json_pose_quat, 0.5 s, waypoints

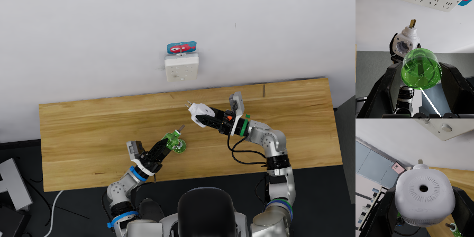R 331 -8 218, 36 93 -7, 53 -27 -81, 55. L 255 89 203, 67 -67 32, -10 34 94, 44. Camera 28 64 1481, 22 0 -97, -2 -100 0
{"right": {"position": [0.331, -0.008, 0.218], "rotation": [0.599, -0.725, -0.093, -0.328], "gripper": 0.055}, "left": {"position": [0.255, 0.089, 0.203], "rotation": [0.772, 0.520, 0.269, 0.247], "gripper": 0.044}}

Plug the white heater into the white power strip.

{"right": {"position": [0.334, 0.012, 0.238], "rotation": [0.673, -0.687, -0.014, -0.273], "gripper": 0.014}, "left": {"position": [0.254, 0.089, 0.203], "rotation": [0.772, 0.520, 0.268, 0.247], "gripper": 0.000}}
